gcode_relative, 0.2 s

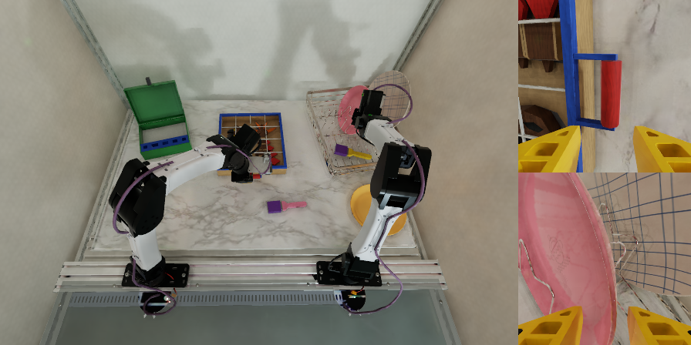R 536 -440 148, 65 -45 -61, -47 -87 14, 29. L 328 18 99, 26 -25 -93, -96 -3 -26, 34. Camera -116 -2 854, 51 -2 -86, -1 -100 2

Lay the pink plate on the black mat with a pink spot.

T1 G91 G1 X-1.0 Y-0.5 Z0.0 A0.3 B-0.1 C-0.3 S28.3
T2 G91 G1 X0.0 Y0.0 Z0.0 A0.0 B0.0 C0.0 S34.5
